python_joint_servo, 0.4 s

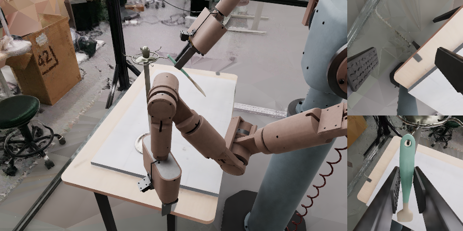R joints 1 105 33 -77 48 101 52, 481 59 383, 57 26 -78, 41 -91 0, 18. L joints -128 -107 86 -104 25 137 -29, 437 412 143, 5 0 -100, 66 -75 3, 82. Camera 286 791 769, 22 -75 -63, -96 -28 0
right.servo_j([0.011, 1.826, 0.570, -1.338, 0.830, 1.762, 0.904])
right.gripper.move(0.018)
left.servo_j([-2.236, -1.874, 1.502, -1.822, 0.440, 2.397, -0.514])
left.gripper.move(0.082)

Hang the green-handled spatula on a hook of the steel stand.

right.servo_j([0.023, 1.822, 0.548, -1.326, 0.845, 1.739, 0.909])
right.gripper.move(0.000)
